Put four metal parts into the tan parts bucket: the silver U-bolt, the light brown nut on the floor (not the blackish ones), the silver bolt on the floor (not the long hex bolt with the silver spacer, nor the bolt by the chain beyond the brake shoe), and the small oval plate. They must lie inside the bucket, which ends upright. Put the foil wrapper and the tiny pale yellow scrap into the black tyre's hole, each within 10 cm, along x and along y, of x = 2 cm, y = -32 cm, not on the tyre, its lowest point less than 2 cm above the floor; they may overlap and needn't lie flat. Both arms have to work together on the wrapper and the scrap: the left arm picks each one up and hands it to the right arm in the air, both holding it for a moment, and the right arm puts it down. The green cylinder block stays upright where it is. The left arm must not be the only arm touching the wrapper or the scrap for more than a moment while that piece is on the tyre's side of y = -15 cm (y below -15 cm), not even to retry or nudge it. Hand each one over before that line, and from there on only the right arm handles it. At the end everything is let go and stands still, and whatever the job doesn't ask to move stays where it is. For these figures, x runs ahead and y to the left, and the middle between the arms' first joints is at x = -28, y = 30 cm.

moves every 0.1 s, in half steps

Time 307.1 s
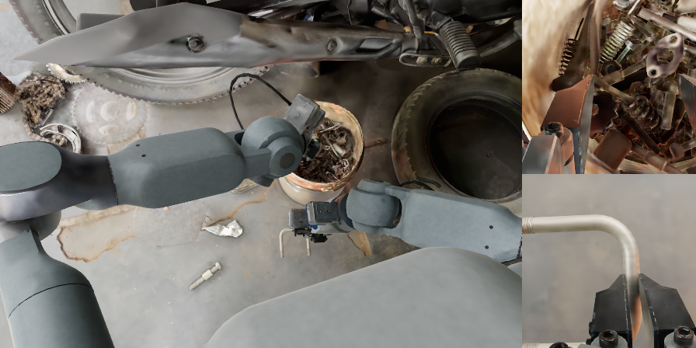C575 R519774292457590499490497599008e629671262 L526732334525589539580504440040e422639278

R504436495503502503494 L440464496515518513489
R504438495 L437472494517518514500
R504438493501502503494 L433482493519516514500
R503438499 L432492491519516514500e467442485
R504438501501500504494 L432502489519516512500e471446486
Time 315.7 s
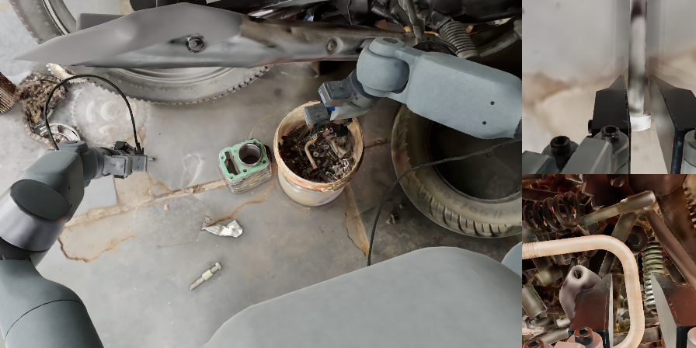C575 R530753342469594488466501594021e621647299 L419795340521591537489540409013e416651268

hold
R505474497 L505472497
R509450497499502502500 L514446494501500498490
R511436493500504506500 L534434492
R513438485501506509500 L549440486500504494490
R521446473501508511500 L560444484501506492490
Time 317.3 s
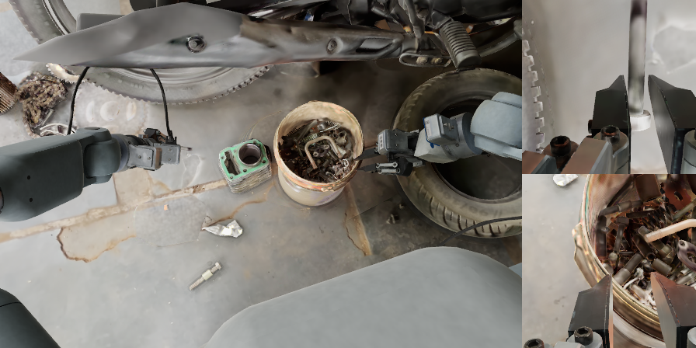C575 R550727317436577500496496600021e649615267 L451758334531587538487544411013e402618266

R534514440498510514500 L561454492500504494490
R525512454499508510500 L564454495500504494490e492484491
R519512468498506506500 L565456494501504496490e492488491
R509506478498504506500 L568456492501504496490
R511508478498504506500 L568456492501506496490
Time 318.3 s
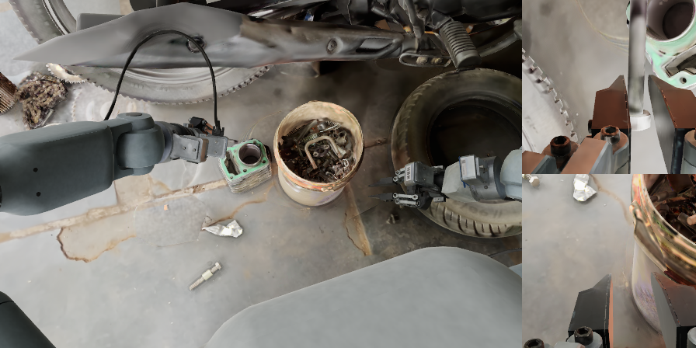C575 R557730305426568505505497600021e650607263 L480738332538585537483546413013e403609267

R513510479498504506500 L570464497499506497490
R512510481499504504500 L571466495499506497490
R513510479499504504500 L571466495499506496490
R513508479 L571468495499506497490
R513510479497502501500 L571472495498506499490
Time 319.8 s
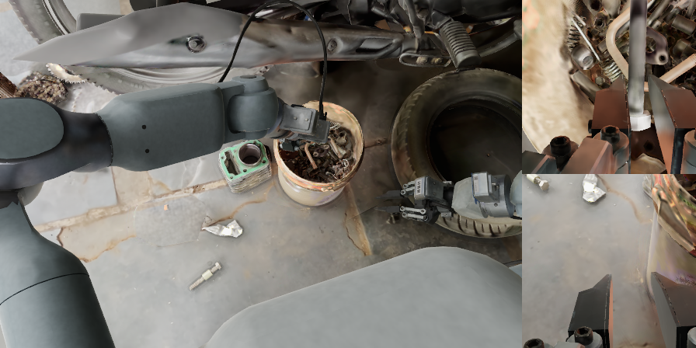C575 R560732299424565507508499600021e650606263 L529733332543588520478531408013e427621284

L521538507494496500490
L516536503496498501490e511552497
L513538504496498501490e510558495
L518542497494496498490
L512528502
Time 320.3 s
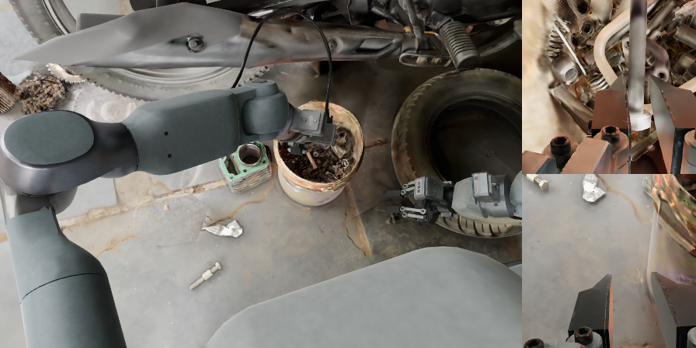C575 R560732299424565507508499600021e650606263 L533743333542589517481527406013e432633285

L510522503
L508522501e504534493
L508520501e503538490
L509516499
L503514503
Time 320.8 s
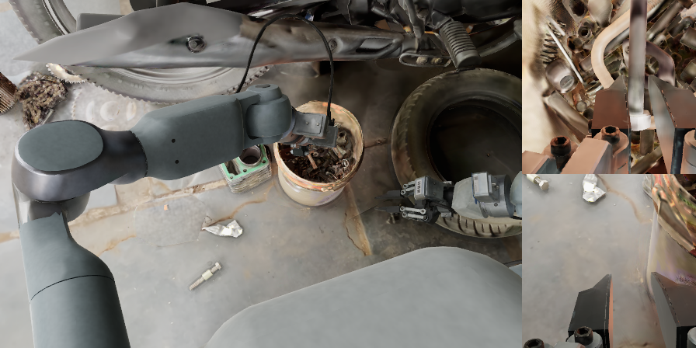C575 R560732299424565507508499600021e650606263 L534748333542589517481527406013e434639284

L504516501
L507516498
L507512498e501530490
L503508497e499526491
L505502497
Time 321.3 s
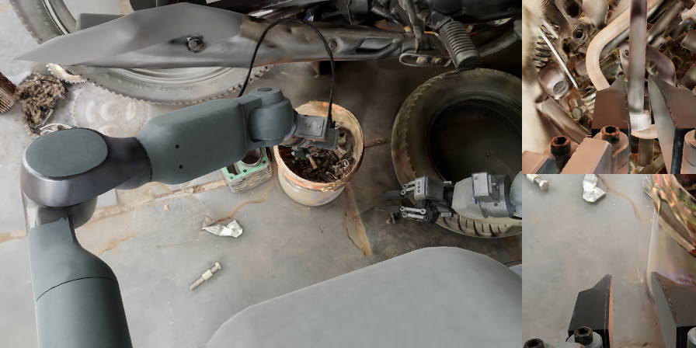C575 R560732299424565507508499600021e650606263 L535750333542589517480527406013e434643283

hold
hold
hold
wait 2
L501500498498500499516
L501498498498500499516
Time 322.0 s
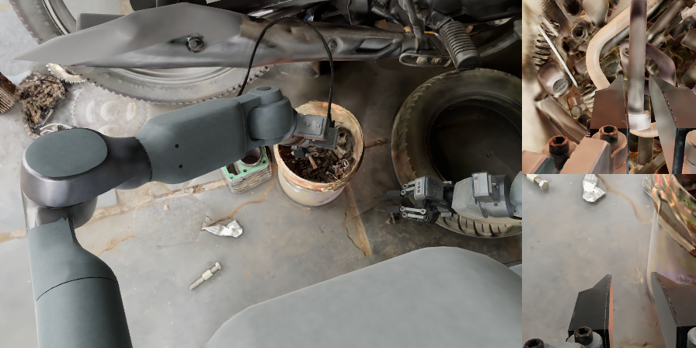C575 R560732299424565507508499600021e650606263 L535750333542589516481526405018e434643283

L500496500500500500513
L500492500500500500505
L495472496e482500492
L487450496e468492488
L473422485495494496500
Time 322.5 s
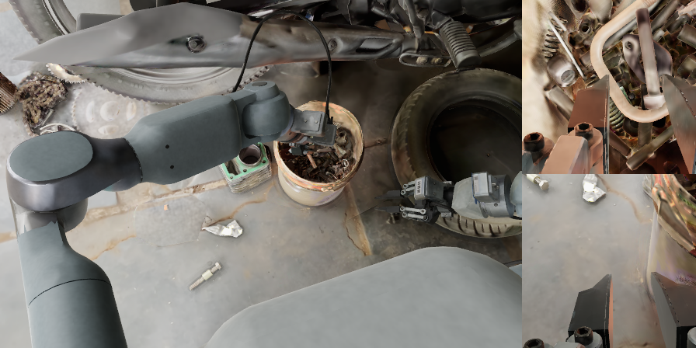C575 R560732299424565507508499600021e650606263 L533744332542589516483525405027e429641281

L462406473491492495500
L444414465492488493500
L437432453490484493500
L437462448492486493520
L449476456496490494520
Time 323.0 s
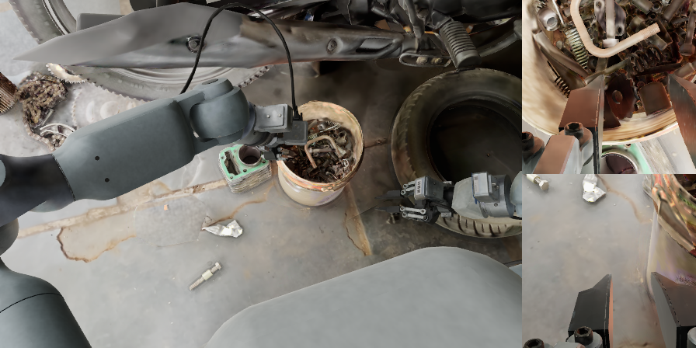C575 R560732299424565507508499600021e650606263 L519728325545588514495519402033e412635272

L450496459497492495514
L451506461501494496500
L453520458501496496500
L455530456503498497500
L457540459e470498463
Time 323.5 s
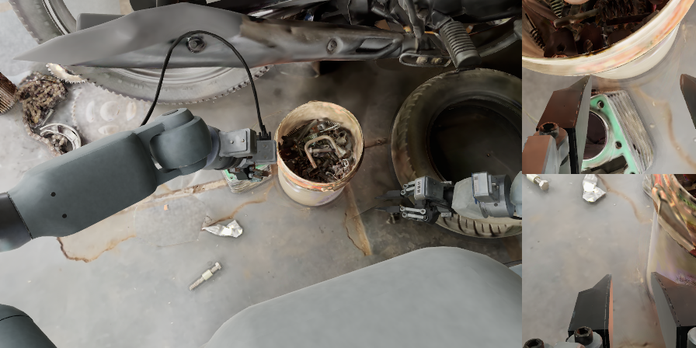C575 R560732299424565507508499600021e650606263 L505732316547586519502520402046e399636258

L462544461e478498470
L463546465498500499500
L462548469
L463554465498498499500
L464554469496498501500
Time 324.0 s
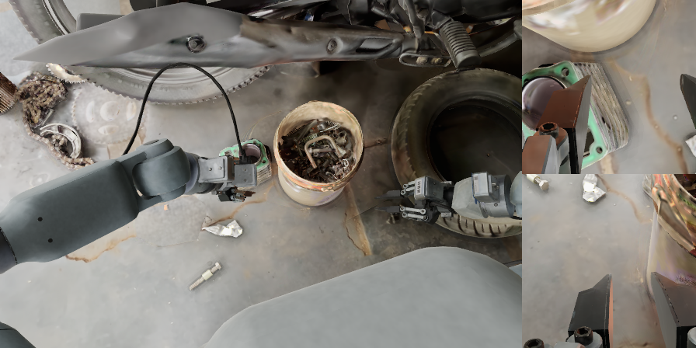C575 R560732299424565507508499600021e650606263 L496743308548586519503520402046e394637251

L462554469494498500500
L462554473
L461558471494498500500
L464558469492496499500
L461558471492496499500
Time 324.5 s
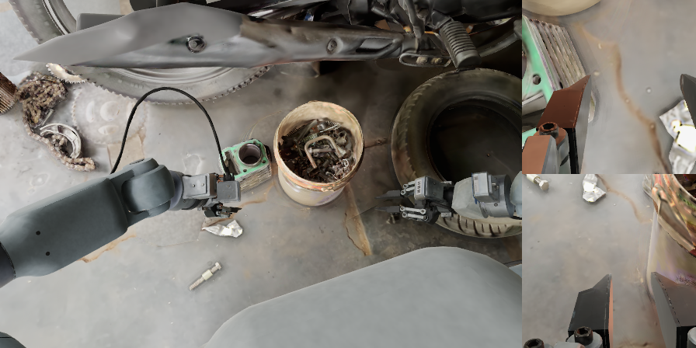C575 R560732299424565507508499600021e650606263 L488755302549586516505515401046e393641246

L461560471494498500500
L462560473493498502500
L465560472491498501500e504530482
L467560473492498499500e504532482
L468558475492498499500
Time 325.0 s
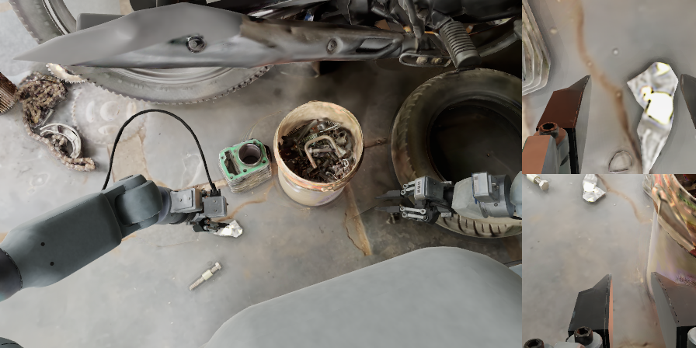C575 R560732299424565507508499600021e650606263 L481768296549586511506510401046e394647243

L475536486
L483532488496498501500
L490534486
L485538482496500501500
L489526488
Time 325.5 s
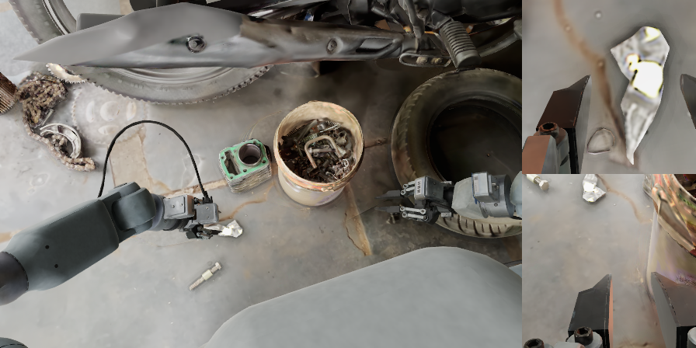C575 R560732299424565507508499600021e650606263 L476777293549587509508506400046e395650242

L494520492498500499500
L496520492
L496520492496500501500
L496518494
L497516495e506514496
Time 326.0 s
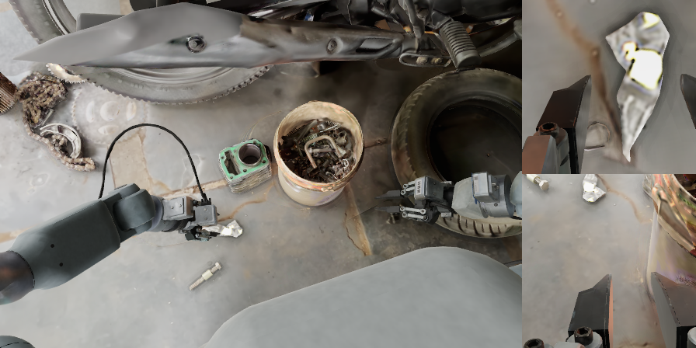C575 R560732299424565507508499600021e650606263 L475781292549587508508504400046e396652243

L497518491
L498516493
L499508497
hold
hold
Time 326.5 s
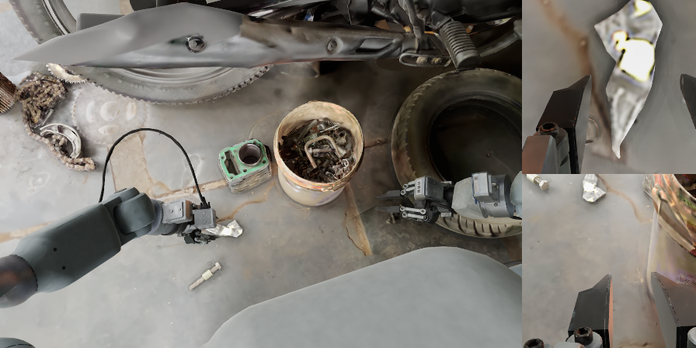C575 R560732299424565507508499600021e650606263 L474784290548587507508504400046e397654242

hold
hold
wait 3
L502516501
L504530501498498499500
L501534498
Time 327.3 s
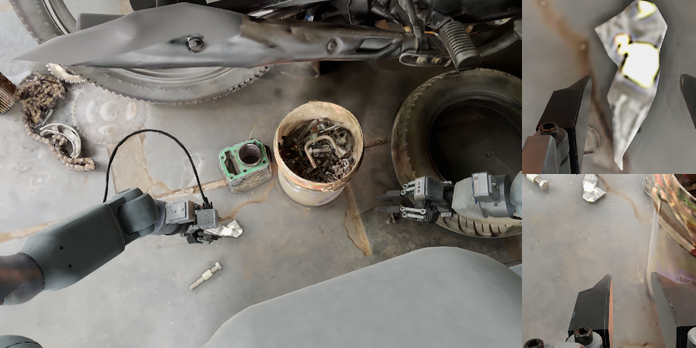C575 R560732299424565507508499600021e650606263 L475787291549587507508503400046e399656243

L498520499
L499514502
L502514501
L503516499
L503516499
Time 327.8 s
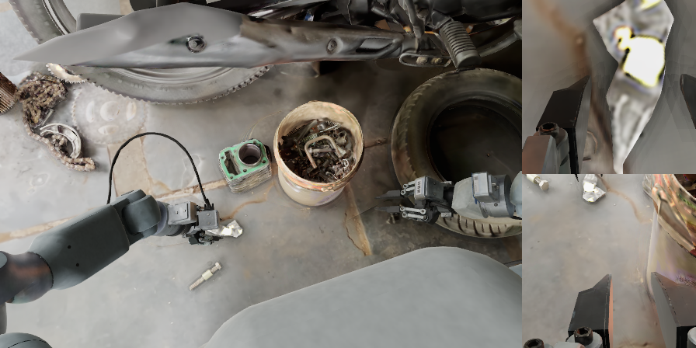C575 R560732299424565507508499600021e650606263 L476791291549587507508503400046e401659244

L503516499
L503516499
L500512500
L500506500
hold
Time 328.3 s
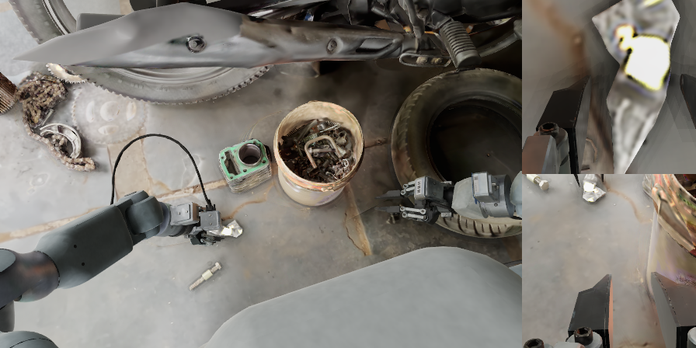C575 R560732299424565507508499600021e650606263 L476794291549587507508503400046e402661244

hold
hold
L498502499500498500460
L500502500500498500460
L498500499500498500464
L498500499500500500467
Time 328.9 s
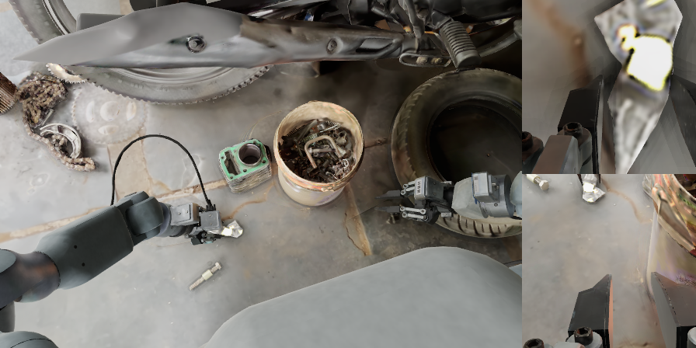C575 R560732299424565507508499600021e650606263 L476794291549587507509503400033e402660244

L500500500500500500467
L498500499500500500467
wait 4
R482494492503502499500 L507474498503502499490
R465486485505502497500 L513448498504504499490
R450492471507502498500 L530438499505508497490
R451504470508502496500 L546440500508512496490
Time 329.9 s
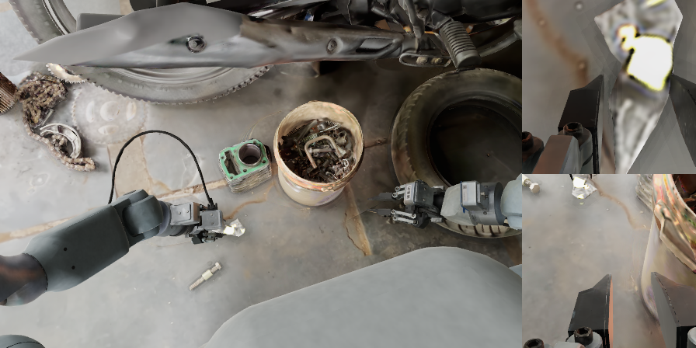C575 R555731297426566512511493599021e650606263 L479785291550586508506506400033e399656243

R457518465505502497500 L554450496508512496490
R459522470507502498500 L556454495508512496490
R465532472508502496537 L559458494510514495490
R465532472508502496537 L558460496510514495490e501502498
R469534473508504496526 L559464494509514497490e503506499
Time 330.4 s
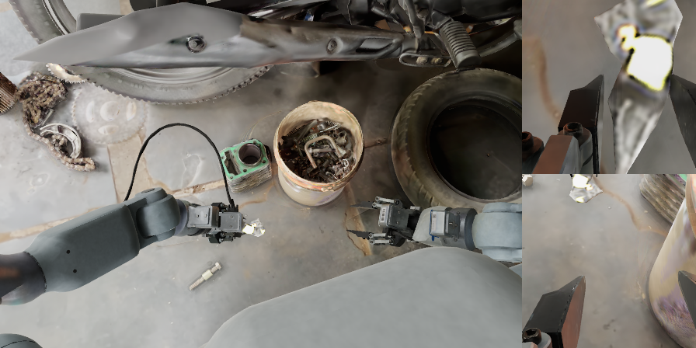C575 R546738292429568520513485598053e649615266 L492775290553584509495514401033e398654244

R471536474508504496508 L564464497508512494490
R470538476508502496500 L567464494508512494490
R469538478508502496500 L566464496510514495490
R471540485508504496500 L566464496512514495490
R471540485506502496500 L566466498511512497490
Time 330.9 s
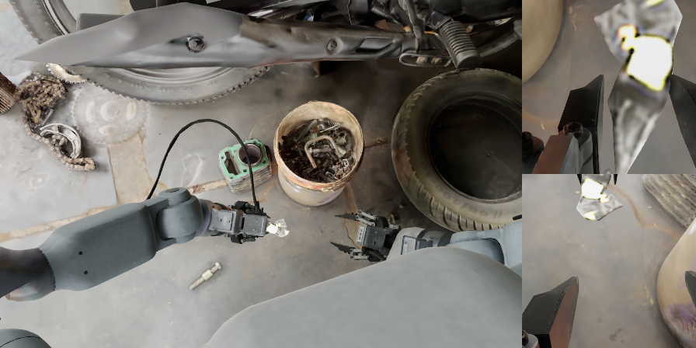C575 R539748287433569527515477596057e647628270 L506767289557581510485523404033e400655246

R474536490505502497500 L563470493509512497490
R476530496 L554476494508510496490
R482526496503500497500 L539484496505508497490
R490516499e496522492 L524490497
R490510499e499518491 L522494497e507512498
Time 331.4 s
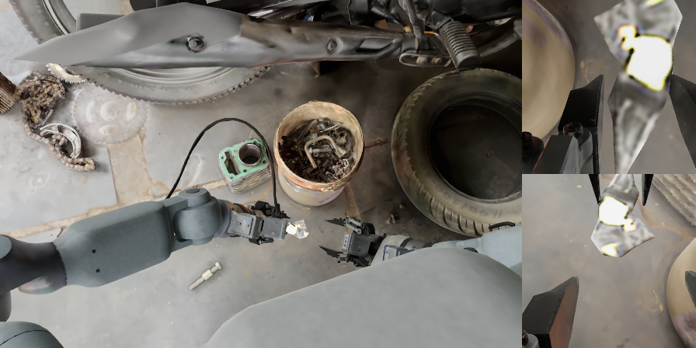C575 R535754286434569530516474595057e644638270 L516763288560580511480528406033e403656249

R491512503 L522496497e509514499
R488512505 L527494494503502499490
R491510503 L522494497
R491508503 L520494496
R491508503 L520496496501502498490
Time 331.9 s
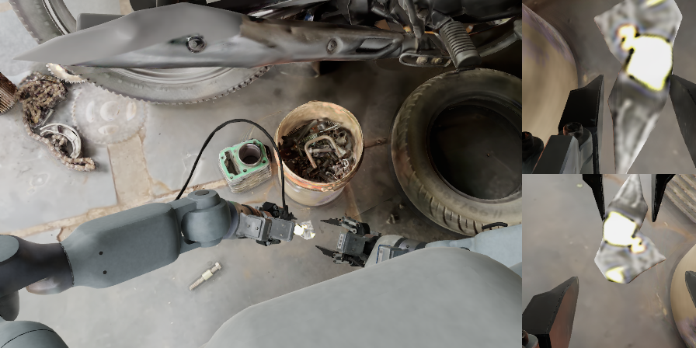C575 R533756287434569530516474595057e644641270 L520762287560580511479529407033e404658250

R491508503 L520496496
R492506504 L517496499
R494504504 L510496501
R497502503 L506498502
hold
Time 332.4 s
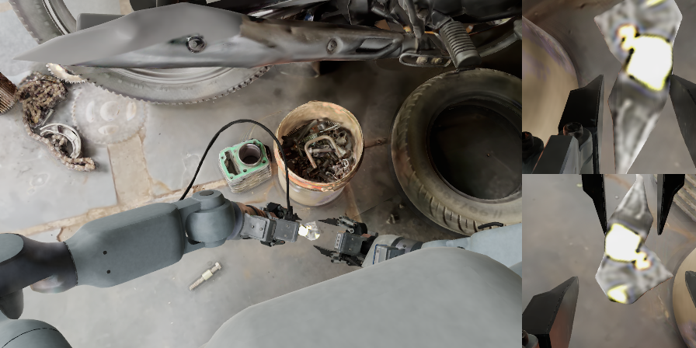C575 R532757287434569530516474595057e643642270 L522762287560579511478529407033e405659250

hold
hold
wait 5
R492506504
R485512508
R484514510
